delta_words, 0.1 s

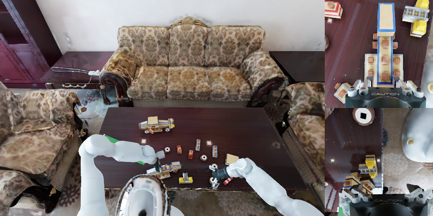R 243 1111 430, -71 71 3, -5 0 -100, 100. L -40 1218 544, 27 96 6, 22 0 -98, 39. Camera 1262, -2 71 70, 100 3 0

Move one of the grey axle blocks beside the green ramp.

R right 0 tipaway 0 open 1 L left 1 down 1 near 2 tipaway 0 open 7
